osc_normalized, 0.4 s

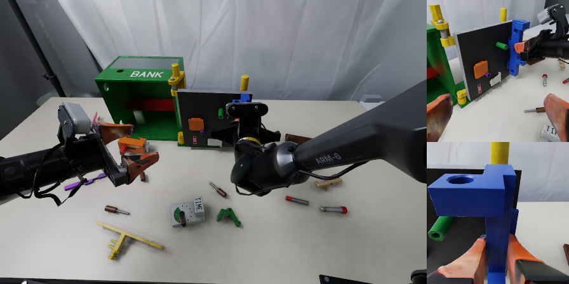R 395 -92 155, 96 -5 -26, -5 -100 -1, 20. L 277 145 195, 63 -73 -26, -76 -65 -2, 99. Camera -14 -12 481, 72 0 -70, 0 -100 0

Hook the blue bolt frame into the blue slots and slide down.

[0.012, -0.007, 0.006, 0.000, 0.000, 0.000, 1.00, 0.000, 0.000, 0.000, 0.000, 0.000, 0.000, -1.00]
